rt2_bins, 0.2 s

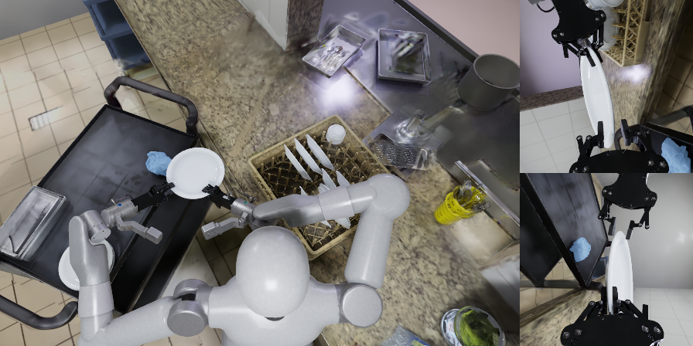R 370 213 316, 53 79 -31, 31 15 94, 6. L 378 336 324, 61 -72 -33, -23 24 -94, 26. Camera -91 37 1308, 47 -1 -88, -2 -100 0

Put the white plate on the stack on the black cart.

0 128 128 128 128 128 128 255 131 124 126 128 128 128 166
